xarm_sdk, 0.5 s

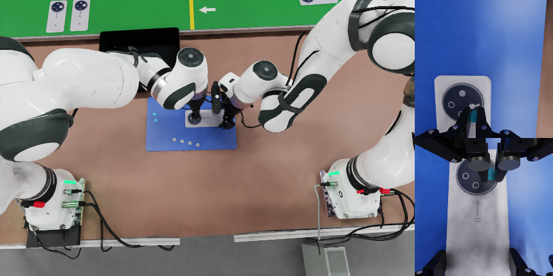R 255 -78 9, 0 33 -94, 100 1 0, 73. L 273 19 36, -1 0 -100, 100 0 -1, 11. Camera -158 -8 1029, 31 -1 -95, -4 -100 0
right.set_servo_cartesian([255.3, -77.6, 8.6, -179.9, -19.2, 90.4])
right.set_gripper_position(697)
left.set_servo_cartesian([273.3, 18.8, 36.2, -179.4, 0.0, 89.9])
left.set_gripper_position(103)

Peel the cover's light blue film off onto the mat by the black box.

right.set_servo_cartesian([255.3, -77.5, 8.6, -179.9, -19.3, 90.6])
right.set_gripper_position(571)
left.set_servo_cartesian([270.1, 27.8, 42.4, -179.8, -0.5, 90.0])
left.set_gripper_position(37)
